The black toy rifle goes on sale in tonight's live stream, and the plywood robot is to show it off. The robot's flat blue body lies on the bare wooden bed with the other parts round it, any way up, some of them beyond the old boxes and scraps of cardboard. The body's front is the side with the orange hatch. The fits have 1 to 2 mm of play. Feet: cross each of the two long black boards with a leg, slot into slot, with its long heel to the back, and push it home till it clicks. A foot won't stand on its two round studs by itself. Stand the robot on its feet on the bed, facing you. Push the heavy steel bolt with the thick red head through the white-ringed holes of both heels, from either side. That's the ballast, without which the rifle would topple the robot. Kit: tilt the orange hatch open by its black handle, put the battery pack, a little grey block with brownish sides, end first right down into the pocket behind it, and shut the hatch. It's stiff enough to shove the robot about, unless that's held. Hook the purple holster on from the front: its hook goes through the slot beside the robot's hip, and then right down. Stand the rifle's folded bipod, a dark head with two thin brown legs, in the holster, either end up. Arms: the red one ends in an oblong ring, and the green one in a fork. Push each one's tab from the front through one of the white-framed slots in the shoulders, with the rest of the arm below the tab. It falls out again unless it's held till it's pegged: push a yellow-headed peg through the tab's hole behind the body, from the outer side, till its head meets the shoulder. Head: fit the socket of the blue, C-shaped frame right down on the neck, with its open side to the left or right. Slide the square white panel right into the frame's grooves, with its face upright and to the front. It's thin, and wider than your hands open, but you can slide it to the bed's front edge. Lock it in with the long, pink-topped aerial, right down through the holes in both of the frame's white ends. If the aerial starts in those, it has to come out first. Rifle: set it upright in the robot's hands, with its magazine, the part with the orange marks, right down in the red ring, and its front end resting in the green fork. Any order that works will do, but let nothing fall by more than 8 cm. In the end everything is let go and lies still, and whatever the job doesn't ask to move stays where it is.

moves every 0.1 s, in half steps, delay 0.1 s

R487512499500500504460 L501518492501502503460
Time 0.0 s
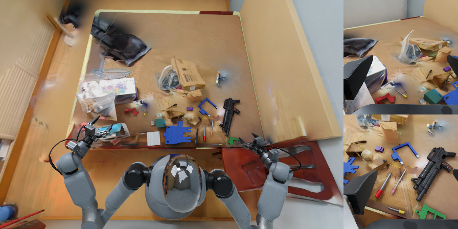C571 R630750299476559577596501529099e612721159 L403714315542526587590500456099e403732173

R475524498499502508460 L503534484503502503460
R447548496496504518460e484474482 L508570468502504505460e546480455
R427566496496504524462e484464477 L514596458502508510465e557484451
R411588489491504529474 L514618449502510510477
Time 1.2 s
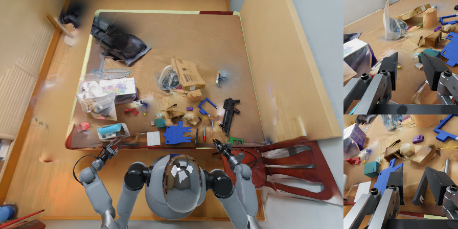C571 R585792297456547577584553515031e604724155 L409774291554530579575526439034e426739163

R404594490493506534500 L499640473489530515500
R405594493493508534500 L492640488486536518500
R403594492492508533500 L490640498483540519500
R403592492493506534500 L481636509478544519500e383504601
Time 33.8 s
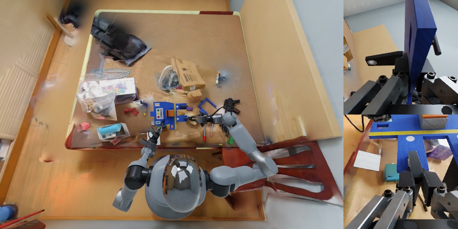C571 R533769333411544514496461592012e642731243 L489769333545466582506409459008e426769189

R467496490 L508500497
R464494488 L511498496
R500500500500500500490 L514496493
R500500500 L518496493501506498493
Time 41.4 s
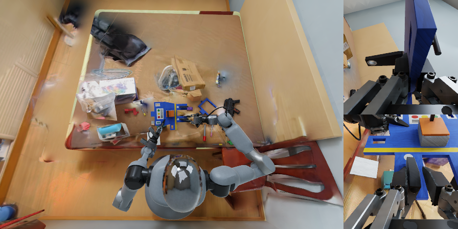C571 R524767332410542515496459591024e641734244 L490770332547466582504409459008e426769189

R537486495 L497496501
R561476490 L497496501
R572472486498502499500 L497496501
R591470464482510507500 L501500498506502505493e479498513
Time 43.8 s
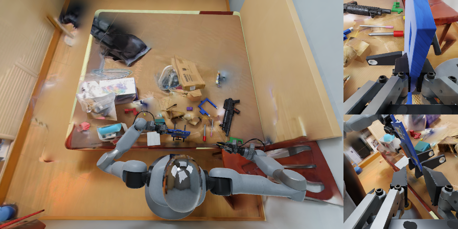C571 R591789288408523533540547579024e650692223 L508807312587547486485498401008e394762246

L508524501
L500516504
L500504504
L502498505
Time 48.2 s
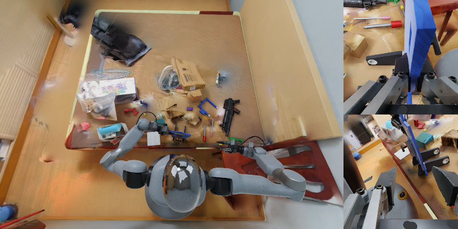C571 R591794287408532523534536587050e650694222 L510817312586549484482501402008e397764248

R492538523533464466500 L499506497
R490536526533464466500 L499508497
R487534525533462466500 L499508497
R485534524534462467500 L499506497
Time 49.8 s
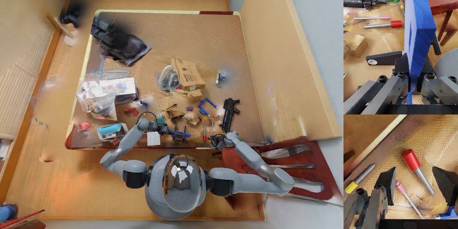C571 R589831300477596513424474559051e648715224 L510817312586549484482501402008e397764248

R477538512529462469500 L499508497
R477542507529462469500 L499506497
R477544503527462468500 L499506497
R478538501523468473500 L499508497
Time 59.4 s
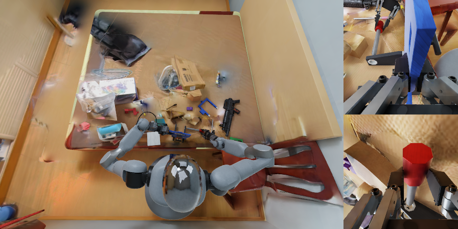C571 R574856329462577552486551415030e641721260 L510817312586549484482501402008e397764248

R495500498 L499508497
R497502497 L499508497
R495502496 L497506497
R487502499e485488535 L497506497
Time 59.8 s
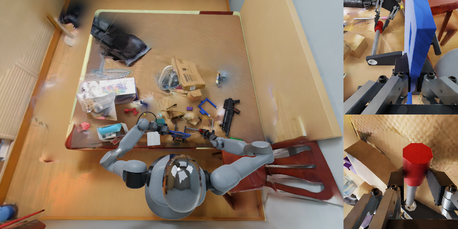C571 R574856329462577552487551415030e639719265 L510817312586549484482501402008e397764248

R482502501e480488544 L499508497
R476502500 L499508497
R480502500 L497506497
R481502498499498502490 L497506497
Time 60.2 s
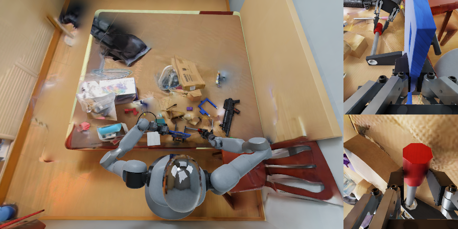C571 R570856330462577552487551415030e636718271 L510817312586549484482501402008e397764248

R480502500e482496531 L499508497
R479502502e478494539 L499508497
R481502504 L497506497
R481502503 L497506497
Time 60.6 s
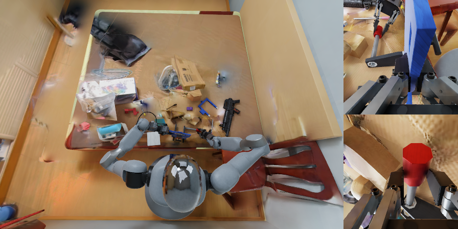C571 R566856330461576552487551415030e633718275 L510817312586549484482501402008e397764248

R479502504499500502490 L499508497
R481500503 L499508497
R483500503e481498527 L497506497
R481502504e478498530 L497508497
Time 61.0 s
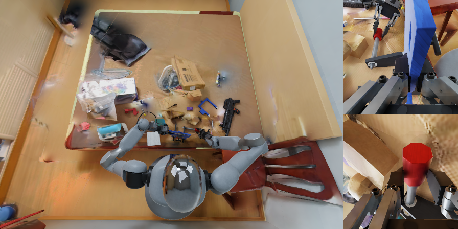C571 R563857331461576551486550415030e632719277 L510817312586549485482501402008e397764248

R476500505502498501490 L497508497
R472498505 L497508497
R467498505 L498508495
R463498505 L498508495
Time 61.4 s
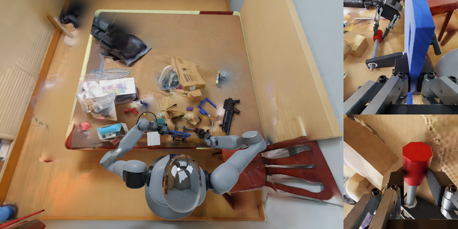C571 R561857332461576552486551415030e629719281 L510817312586549485482501402008e397764248

R472500503501500503490e482504520 L497506497
R477500503e483502519 L497506497
R477500503 L497508497
R479500504501498503490 L497508497
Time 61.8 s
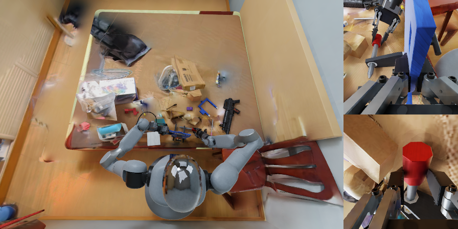C571 R555858332460575552485551415030e626720284 L510817312586549485482501402008e397764248

R481500503 L497506497
R481500503 L497506497
R477500503 L497508497
R477498503 L497508497
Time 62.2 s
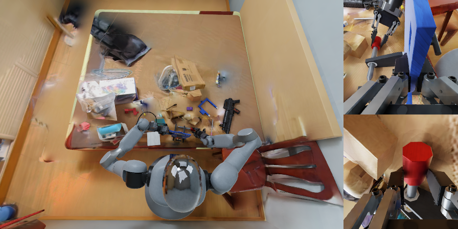C571 R552858333459575552485551415030e624721285 L510817312586549485482501402008e397764248

R477498503 L497506497
R477500503 L497506497
R474500504 L497508497
R481500503 L497508497
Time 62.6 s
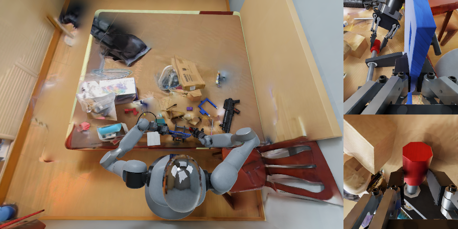C571 R548858334459575552485551415030e623722287 L510817312586549485482501402008e397764248

R484500502 L497506497
R483500503 L497506497
R479498504 L497508497
R474498504 L497506497
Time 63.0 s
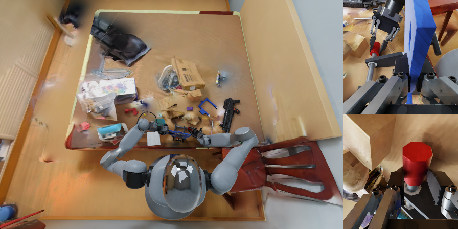C571 R545858334459575552485551415030e621723288 L510817312586549485482501402008e397764248

R472498505 L497506497
R472498505 L498508495
R477498503 L498508495
R484498502 L498508495
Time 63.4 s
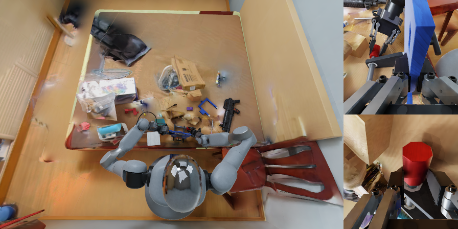C571 R542858335460575552485551415030e620724289 L510817313586549485482501402008e397764248

R500500500500500500490 L498508495
L498508495
L498508495
L498508495
R497500501490500502490 L498508495
R496500498481500503490 L498508495
R493498501479500502490 L498508495
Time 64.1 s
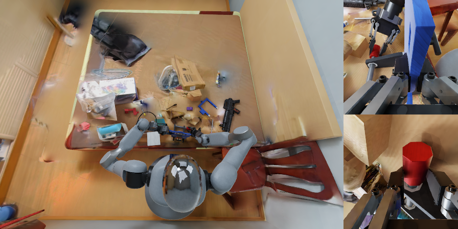C571 R542858335459577549484547413030e620723289 L510817313586549485482501402008e397764248

R488500501479500502490 L498508495
R481500503484498502490 L498508495
R474498504490498502490 L498508495
R500500500500500500490 L498508495
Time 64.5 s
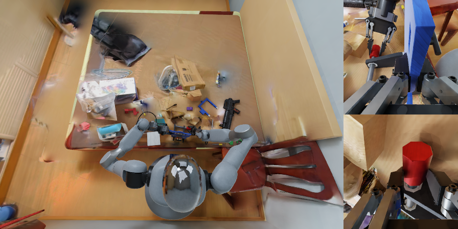C571 R542858335459583539483535408030e619719291 L510817313586549485482501402008e397764248

R500500500500500500490 L499508493
L499508493
L499508493
L499508493
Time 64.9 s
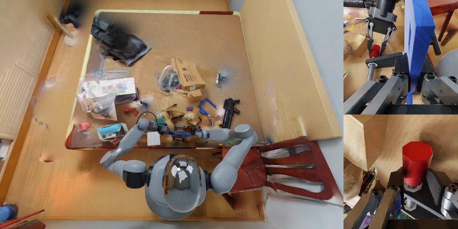C571 R542858335459583539483535408030e619719291 L510817313586549485482501402008e397764248

L499508493
R498500499495500502490 L499508493
R499500497488500501490 L499508493
R501500498486500502490 L499508493
R501500498486500502490 L499508493
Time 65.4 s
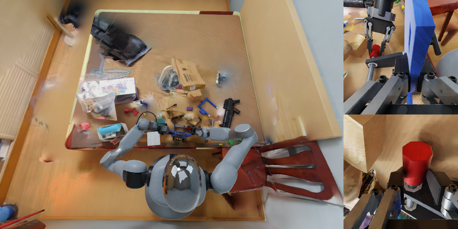C571 R542858335459584534483529406030e619718291 L510817313586549485482501402008e397764248

R503500499484500502490 L499508493
R503500499483498503490 L499506493
R503500499486498502490 L499506493
R503500499488500501490 L498508495
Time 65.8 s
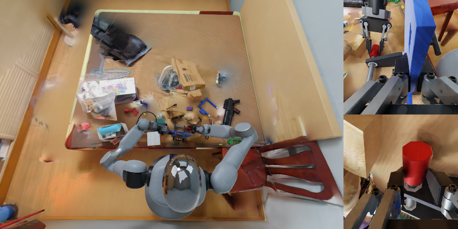C571 R542858334457587524482518403030e618716293 L510817313586549485482501402008e397764248

R500498500493500501490 L498508495
L498506495
L498506495
L498508495
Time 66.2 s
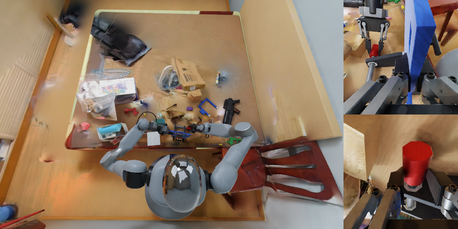C571 R542858334456588520482514403030e618716293 L510817313586549485482501402008e397764248

L498508495
L498506495
L498506495
L498508495
R497500501 L498508495
R495502502 L498506495
R493500501 L498506495
R493500501 L498508495
R490500502 L498508495
R490500502 L498506495
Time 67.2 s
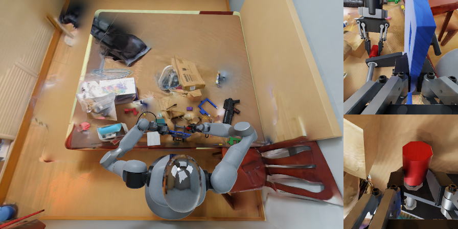C571 R541858334456588520483514402030e617716294 L510817313586549485482501402008e397764248

R490500502 L498506495
R493502501 L498508495
R493502501 L498508495
R493500501 L498506495
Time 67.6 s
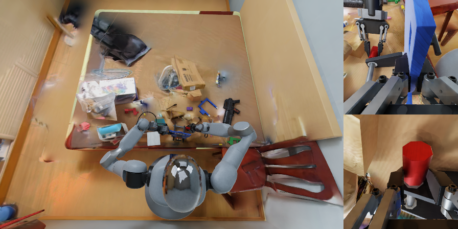C571 R540858334456588520483514402030e616716294 L510817313586549485482501402008e397764248

R496500500 L498506495
L498508495
L498508495
L498506495
L496506494
L496508494
L498508495
L498506495
R500500500500500500514 L498506495
R500500500500500500514 L498508495
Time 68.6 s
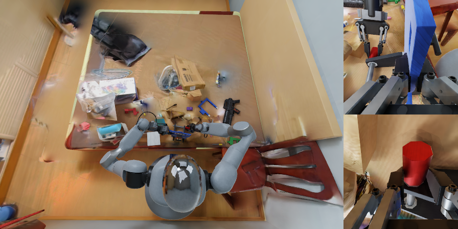C571 R539858335456588520482514403030e616717294 L510817313586549485482501402008e397764248

R500500500500500500512 L498508495
R506506496 L496506494
R507506494 L496506494
R506506496 L498508495
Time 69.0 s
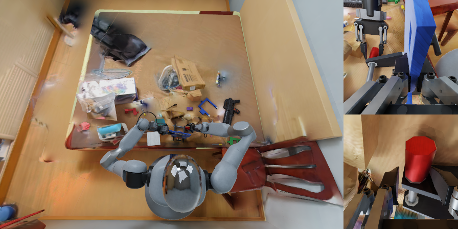C571 R538857335456587521482514403043e617716294 L510817313586549485482501402008e397764248

R506506496 L498508495
R506504496 L498506495
R505504494 L498506495
R513488490 L498508495
R522472486 L498508495
R552452482497502503500 L496506494
R572440475493504506500 L496506494
R562442464478514521500 L498508495
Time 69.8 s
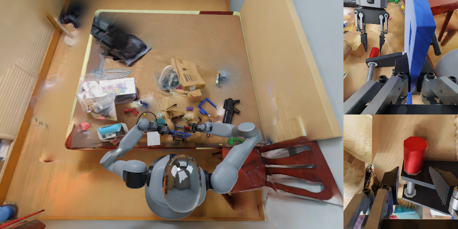C571 R544850333454587520481512403043e622711290 L510817313586549485482501402008e397764248

R530446452462520536500 L498508495
R520454454459524539500 L498506495
R519456462461526539500e538516445 L498506495
R512460457461526539500e532526448 L496508494
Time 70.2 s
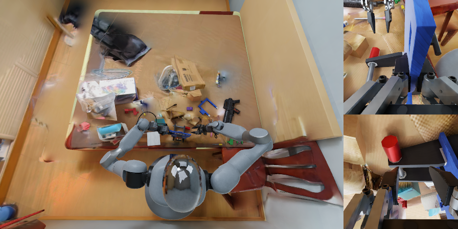C571 R549837323435576506469480407043e633707279 L510817313586549485482501402008e397764248

R513464456459526539500 L496508494
R509462456459524539500 L498506495
R511464457459524539500 L498506495
R510466454459524539500 L498508495
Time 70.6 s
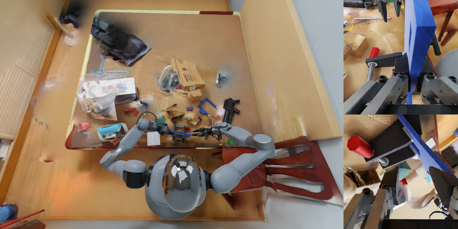C571 R549827314415553500465444425043e637712271 L510817313586549485482501402008e397764248

R510468452459524539500 L498508495
R505470450458524540500e508542462 L496506494
R499470449456524540500e506544461 L496506494
R484474451456524540500 L498508495
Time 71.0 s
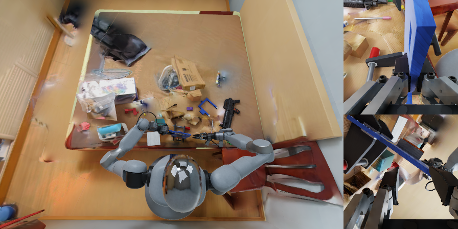C571 R549818306403525504476416452043e639719265 L510817313586549485482501402008e397764248

R470478454458524540500 L498508495
R429504462466518531500 L498506495
R397526470475512522500 L498506495
R391530484487504514500e464572508 L498508495
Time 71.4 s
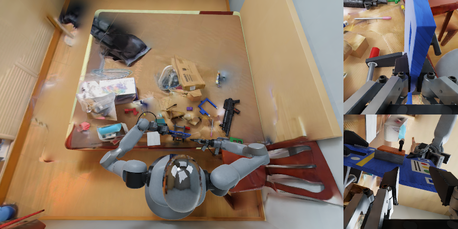C571 R539816299401503516494403478043e637729262 L510817313586549485482501402008e397764248

R407536492496500505500e465562504 L498508495
R441528504 L496506494
R460518502 L496506494
R485512500 L498508495
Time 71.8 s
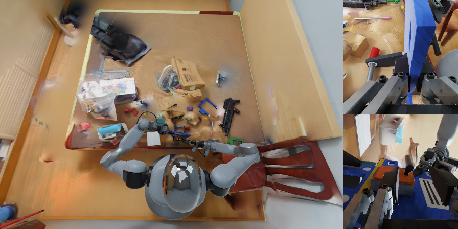C571 R522821298401499517498402482043e630740265 L510817313586549485482501402008e397764248

R497506497 L498508495
R503504497 L496506494
R503506497 L498506495
R503506497 L498508495
R503504497 L496508494
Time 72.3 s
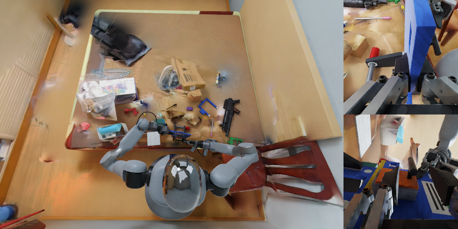C571 R520822298401499517498402482043e629741265 L510817313586549485482501402008e397764248

R503502499 L498506495
R503502499 L498506495
R503502499 L496508494
R503502499 L498508495
R501502498 L498506495
R501502498 L496506494
R501502498 L498508495
R501502498 L498508495
R501502498 L496506494
R501502498 L498506495
L498508495
L496508494
R484502502498500499481 L498506495
R468502503498500499481 L498506495
R457496503500500500487 L496508494
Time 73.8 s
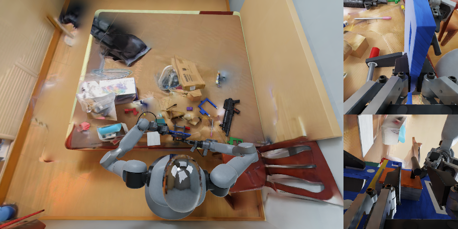C571 R519823299402501518496402483032e629741265 L510817313586549485482501402008e397764248

R458494505 L498508495
R474494504 L498506495
R488496501 L496506494
R499498502 L498508495
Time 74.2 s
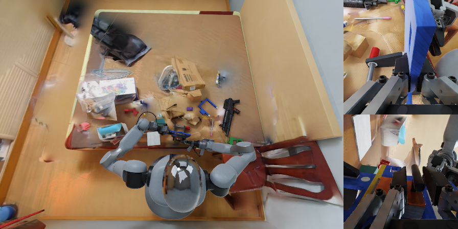C571 R513822299402501517496402483024e627743267 L510817313586549485482501402008e397764248

L498508495
L496506494
L498506495
L498508495
L496508494
R499498502500500500476 L498506495
R499498502500500500476 L498506495
R499500502500500500486 L496508494
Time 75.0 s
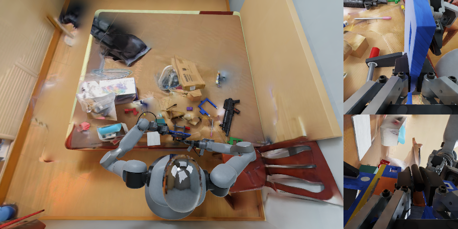C571 R513822299402500518497402483013e627743267 L510817313586549485482501402008e397764248

R499502502500500500491 L498508495
R500502500500500500491 L498506495
R499502502500500500490 L496506494
L498508495
L498508495
L498506495
L498506495
L498508495
L498508495
L498506495
L498506495
R498504499512500497490 L498508495
R496508494524500495491 L498508495
R496510494527500494490 L498506495
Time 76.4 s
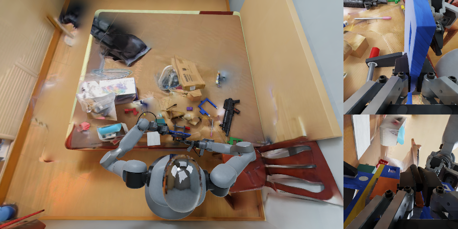C571 R513822299401500517496403476011e626743267 L510817313586549485482501402008e397764248

R497510492527500494490 L498506495
R497510492528500495490 L498508495
R496512494528500495490 L498508495
R496512494527500494490 L498506495
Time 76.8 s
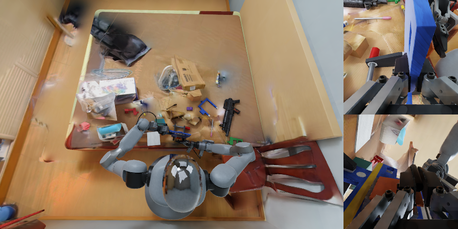C571 R512824296401500517493410457011e626744266 L510817313586549485482501402008e397764248

R496512494527502494490 L498506495
R496512494527502494490e500514480 L498508495
R496512494527500494490e500518476 L498508495
R497512497527500494490 L498506495
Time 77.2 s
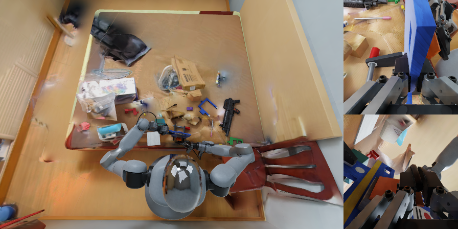C571 R512826295401500517489421440011e626746264 L510817313586549485482501402008e397764248

R497514497528500495490 L498506495
R497514497528500495490 L498508495
R497514497527500494490e499522469 L498508495
R497514497527500494490e501524459 L498506495
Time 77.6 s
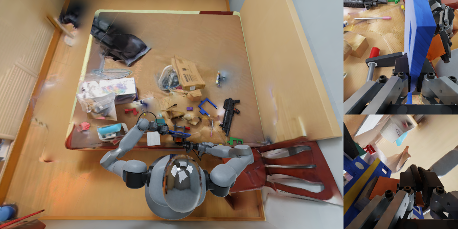C571 R512828293401500517487436424011e625748262 L510817313586549485482501402008e397764248

R498512499526502496490 L498506495
R497516497514502498490 L498508495
R498518495 L498508495
R496522494e489528465 L498506495
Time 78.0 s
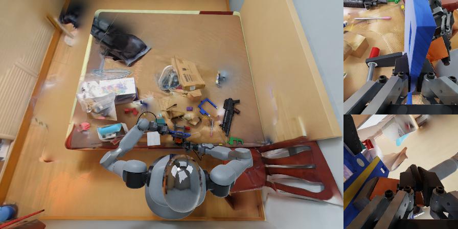C571 R511831292401500517485448416010e625752257 L510817313586549485482501402008e397764248

R497526492e489532456 L498506495
R500500500500500500490 L498508495
R500500500500500500490 L498508495
L498506495
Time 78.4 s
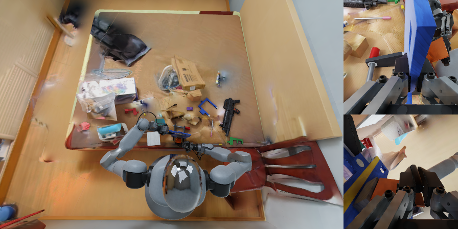C571 R511831292401499517486449415011e624755252 L510817313586549485482501402008e397764248

L498506495
L498508495
L498508495
L499502497499500502537
L499498502500500500537
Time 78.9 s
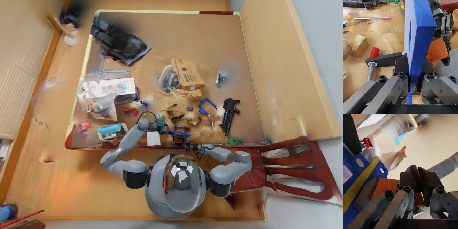C571 R511831292401498517486449415011e625755252 L510817312585550485482501402011e397764248

L499496502500500500530
L499496502500500500511
L483488503
L469478506
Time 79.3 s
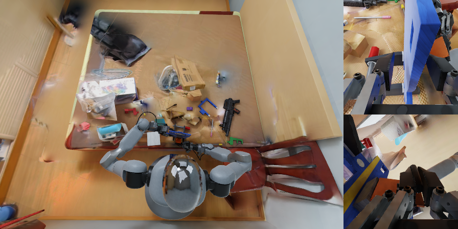C571 R511831292401498517486449415011e624755252 L510817312585550485482500402044e397764248

L447468511
L436462511
L430474515510506507500
L432486516518512513500
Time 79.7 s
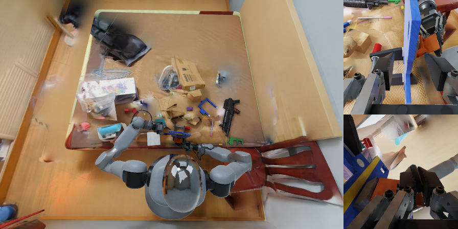C571 R511831292401498517486449415011e624755252 L499811314585550485481501402044e392759247

L442508518531522523500
L451528522542528529500
L462536516543532530500
L461538513543534532500
